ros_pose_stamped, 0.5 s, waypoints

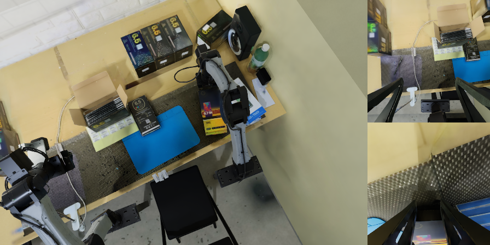R 441 -313 29, -8 1 -100, -21 -98 1, 47. L 273 345 308, 47 0 -88, 0 -100 0, 98. Camera 40 -47 1139, 23 -8 -97, -36 -93 -1
right_pose: {position: {x: 0.4408, y: -0.3129, z: 0.0290}, orientation: {x: -0.994, y: 0.104, z: 0.041, w: 0.000}}
right_gripper: {position: 0.0468}
left_pose: {position: {x: 0.2726, y: 0.3447, z: 0.3077}, orientation: {x: 0.971, y: -0.001, z: 0.240, w: 0.002}}
left_gripper: {position: 0.0982}

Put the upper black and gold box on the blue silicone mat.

right_pose: {position: {x: 0.4490, y: -0.3187, z: 0.0193}, orientation: {x: -0.995, y: 0.099, z: 0.022, w: 0.006}}
right_gripper: {position: 0.0463}
